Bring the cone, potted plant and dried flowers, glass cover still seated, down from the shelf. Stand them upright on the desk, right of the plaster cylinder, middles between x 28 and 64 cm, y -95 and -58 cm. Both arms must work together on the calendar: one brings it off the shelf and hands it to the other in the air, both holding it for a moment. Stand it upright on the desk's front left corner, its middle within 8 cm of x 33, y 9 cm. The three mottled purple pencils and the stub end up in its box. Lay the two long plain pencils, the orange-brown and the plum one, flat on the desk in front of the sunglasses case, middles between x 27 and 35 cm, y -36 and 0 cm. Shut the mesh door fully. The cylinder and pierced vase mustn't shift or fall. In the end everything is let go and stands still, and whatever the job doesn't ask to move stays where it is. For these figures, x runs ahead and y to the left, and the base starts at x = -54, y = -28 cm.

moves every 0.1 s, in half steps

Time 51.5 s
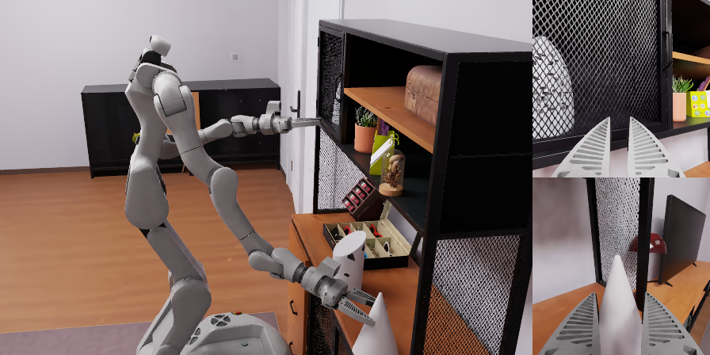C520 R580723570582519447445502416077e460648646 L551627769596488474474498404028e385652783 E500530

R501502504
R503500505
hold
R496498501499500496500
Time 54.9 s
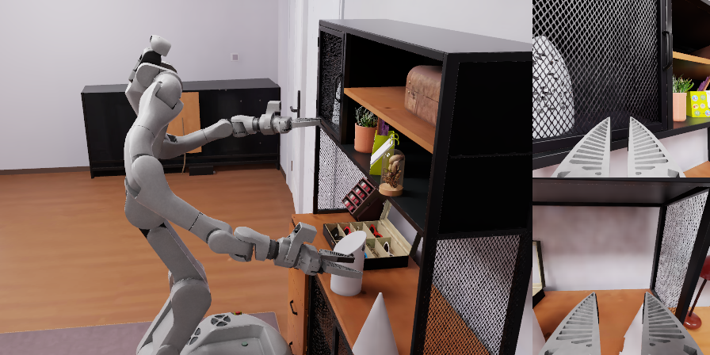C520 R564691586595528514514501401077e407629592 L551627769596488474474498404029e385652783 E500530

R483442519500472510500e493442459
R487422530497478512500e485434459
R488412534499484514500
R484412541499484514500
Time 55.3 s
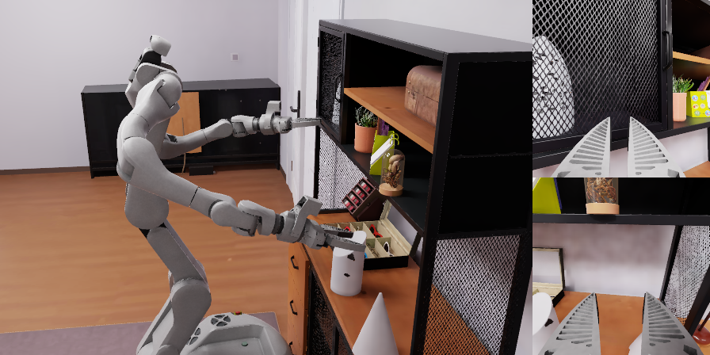C520 R564670590591533526528500404077e406616584 L551627769596488474474498404029e385652783 E500530

R482414543498484516500
R489414538498488516500
R497416538499492514500e507466487
R516414537499500512500e523482491
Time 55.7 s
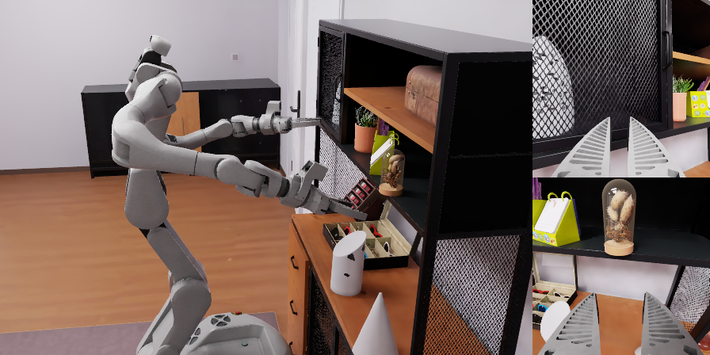C520 R565650596586541530533500406077e406605579 L551627769596488474474498404029e385652783 E500530

R533408533500508510500
R544410533500512508500
R545418533501512506500
R535442525499508504500
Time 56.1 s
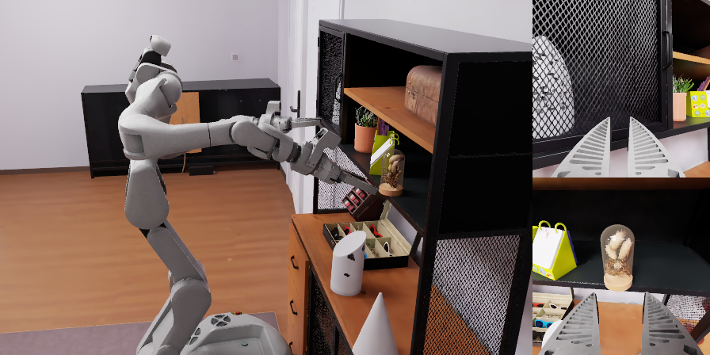C520 R573632600586545522525501403077e415601577 L551627769596488474474498404029e385652783 E500530

R524460520499504504500
R511482513
R506492508
hold
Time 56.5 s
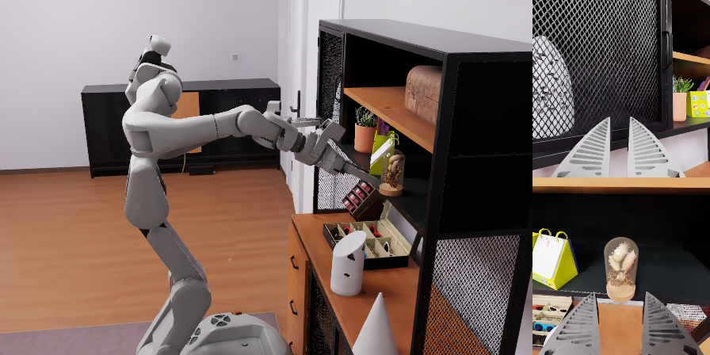C520 R575629602586547521524500403077e419600577 L551627769596488474474498404029e385652783 E500530

hold
hold
hold
hold
R508504500
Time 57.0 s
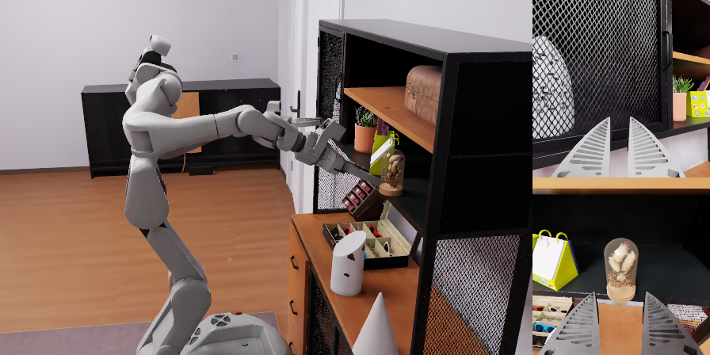C520 R575629602586546521524501403077e420600577 L551627769596488474474498404029e385652783 E500530

R516508502
R523512506
R529512507
R529512507
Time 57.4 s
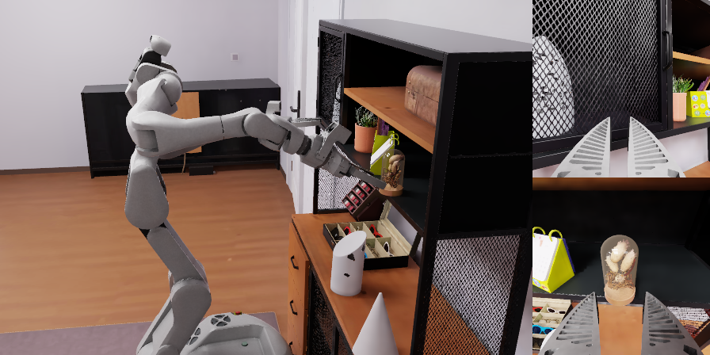C520 R579631602586547521523501403077e423599577 L551627769596488474474498404029e385652783 E500530

R527510508
R525508508
R525508506
R518504504e513510505
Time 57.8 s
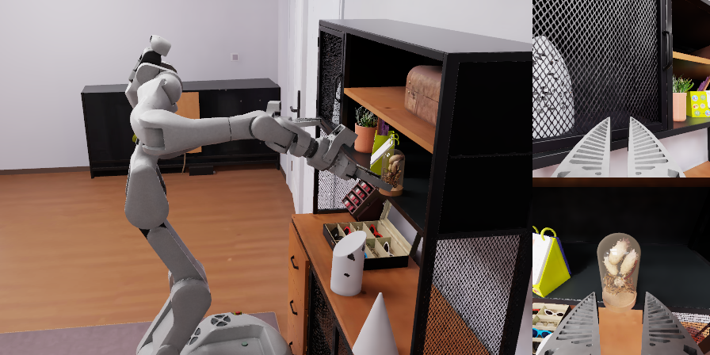C520 R583634603586547521523501403077e427598578 L551627769596488474474498404029e385652783 E500530

R513504505e511512505
R516500502
R516506502
R516508504
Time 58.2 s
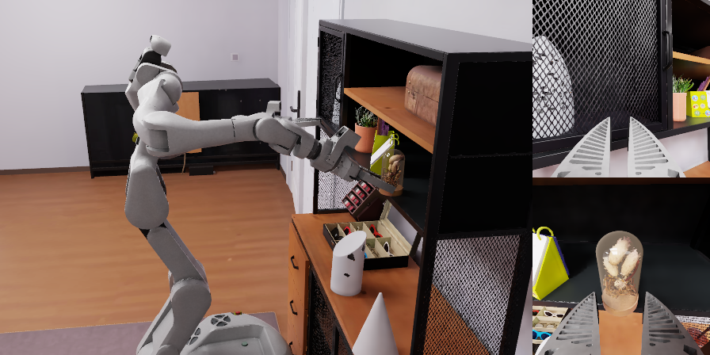C520 R586635604586547521523502403077e429599578 L551627769596488474474498404029e385652783 E500530

R514508503
R510504500
R508502502
R508506502e505514503
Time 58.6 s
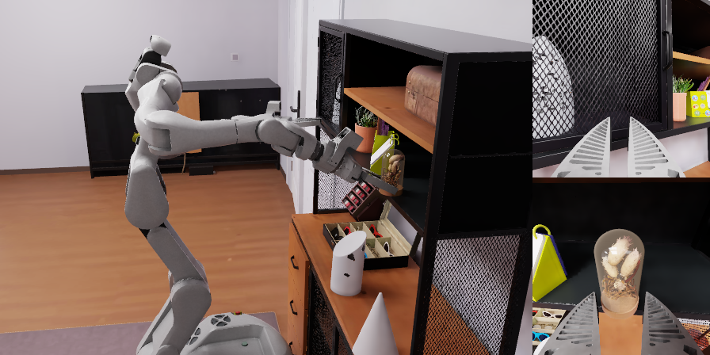C520 R587636605586547521524501403077e431599579 L551627769596488474474498404029e385652783 E500530

R508506502e505516503
R509492498501500496460
R504496499500500498460
R500502498500500500460
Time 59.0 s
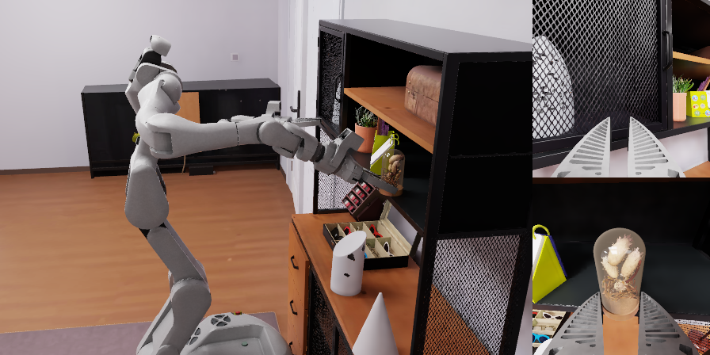C520 R588636605586546522523502403062e431601579 L551627769596488474474498404029e385652783 E500530

R500502498498500500460
R502502500498500500460
R498496500
R496490501
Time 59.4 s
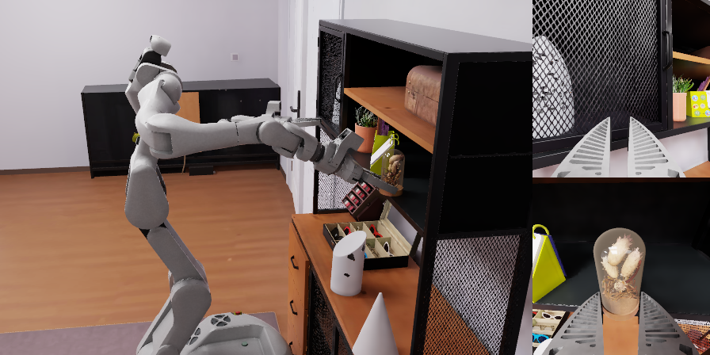C520 R588636604586546521523501403062e431601579 L551627769596488474474498404029e385652783 E500530

R492484500
R492478498
R494484499
R498490501
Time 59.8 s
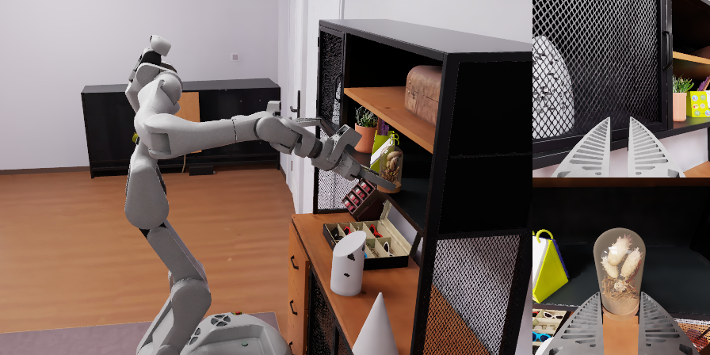C520 R586633604586546521523501403062e430601579 L551627769596488474474498404029e385652783 E500530

R500494502e501512502
R500494500e503512503
R501494502
R503494505
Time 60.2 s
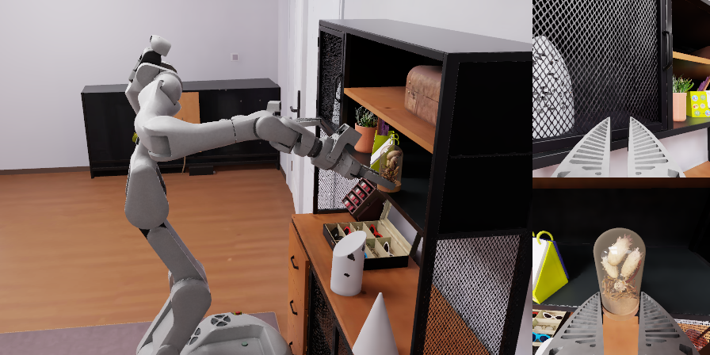C520 R586633604586546521523501403062e430603579 L551627769596488474474498404029e385652783 E500530

R501498504
hold
hold
hold
